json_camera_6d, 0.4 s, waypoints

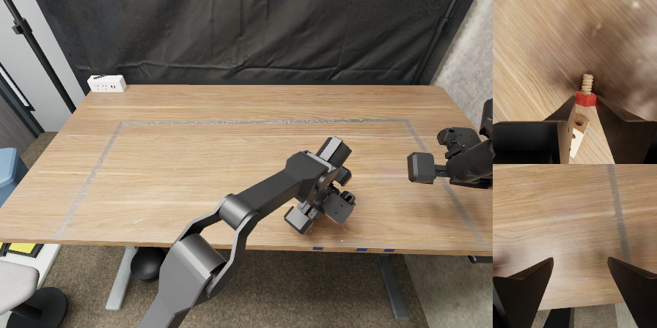R 441 37 628, 6 31 95, 99 9 -10, 69. L 194 105 706, 35 38 86, -65 76 -7, 20. Camera 620, -2 -67 -74
{"right": {"position": [0.441, 0.037, 0.628], "rotation": [0.112, -0.947, 0.300, 0.992, 0.087, -0.095], "gripper": 0.069}, "left": {"position": [0.194, 0.105, 0.706], "rotation": [0.673, 0.532, -0.514, -0.649, 0.758, -0.065], "gripper": 0.020}}

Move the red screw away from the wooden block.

{"right": {"position": [0.441, 0.037, 0.628], "rotation": [0.111, -0.947, 0.300, 0.992, 0.087, -0.094], "gripper": 0.070}, "left": {"position": [0.060, 0.121, 0.663], "rotation": [0.854, 0.368, -0.367, -0.453, 0.873, -0.179], "gripper": 0.000}}
